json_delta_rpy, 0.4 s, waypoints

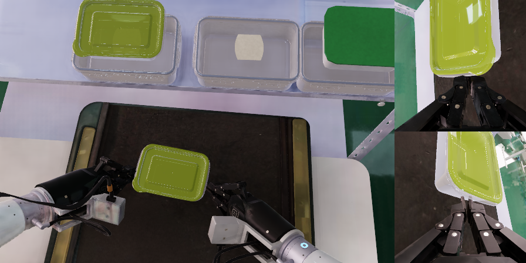R 499 23 114, 56 66 -49, 71 -9 70, 0. L 516 181 115, 55 -58 -60, -70 8 -71, 0. Camera 228 20 1060, 38 4 -92, 10 -100 0

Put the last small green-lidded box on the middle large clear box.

{"right": {"position": {"x": 5.1, "y": -10.3, "z": 48.3}, "rotation": {"roll": 1.2, "pitch": -1.1, "yaw": 2.3}}, "left": {"position": {"x": 2.1, "y": -22.0, "z": 46.8}, "rotation": {"roll": -2.5, "pitch": -0.5, "yaw": -1.4}}}
